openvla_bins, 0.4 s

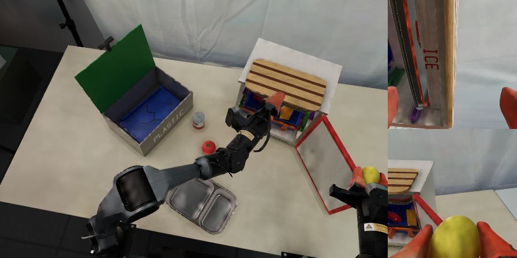R 395 106 627, 32 -69 65, 94 29 -16, 41. L 231 -64 800, 64 -66 38, 3 -47 -88, 95. Camera 970, 0 -43 -90

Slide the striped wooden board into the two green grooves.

128 128 128 128 128 128 94 128 128 129 128 128 127 243
